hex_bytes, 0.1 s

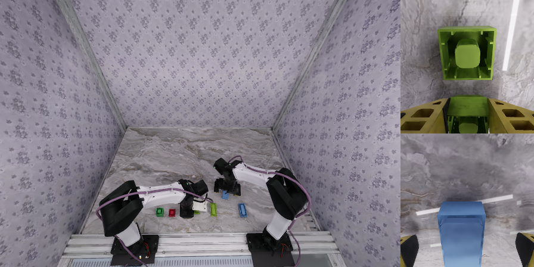R 166 857 353, 1 100 -2, 99 -1 -16, 83. L -41 854 256, 2 100 0, 3 0 -100, 31. Camera 875, 2 73 68, 100 -3 0

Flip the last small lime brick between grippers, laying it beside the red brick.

80080080080080080018A7FC8008008007F0800C95
